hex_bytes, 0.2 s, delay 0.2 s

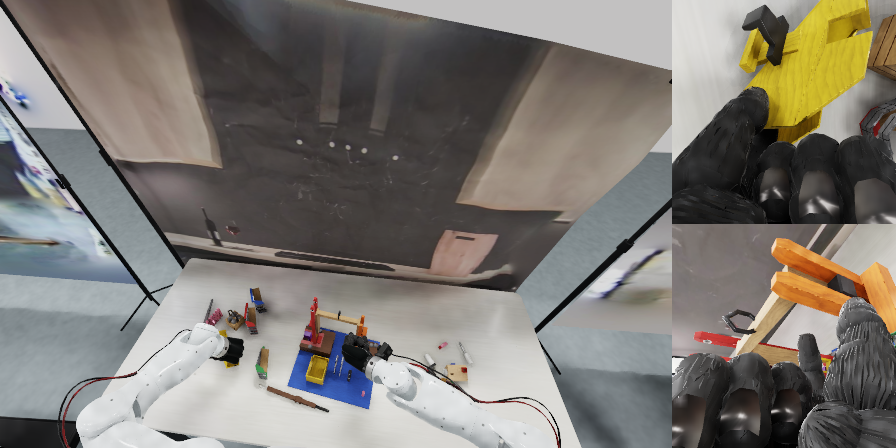R 88 1036 496, 22 57 79, 96 2 -28, 30, tips -7 -120 184, -11 -167 184, -4 -125 121, 9 -127 110, 20 -126 101. L -404 1221 491, -48 86 -17, 71 50 49, 0, tips 12 134 178, 3 155 177, 1 125 124, 13 124 111, 23 124 101. Camera 1274, 1 71 71, 100 -1 0

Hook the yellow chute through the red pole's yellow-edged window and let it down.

800800800800800800A3A80080080080080080080080080080080080080080080081B7B376E800800800FFF800800800800800800800800800800800800800800800
